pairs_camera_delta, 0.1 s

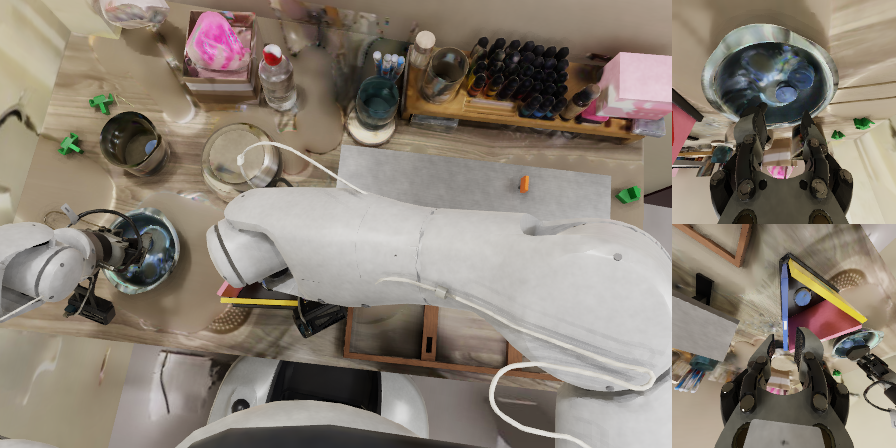R -82 57 746, -1 17 99, -88 46 -8, 27. L -368 31 854, 9 -7 99, -93 -35 6, 43. Camera 913, 0 -17 -99

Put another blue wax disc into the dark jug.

R: position x=+0 y=+0 z=+0 rotation rx=+0.1 ry=+0.0 rz=+0.0 grip=+1 | L: position x=-2 y=-1 z=+25 rotation rx=-0.3 ry=-0.1 rz=-0.4 grip=+1
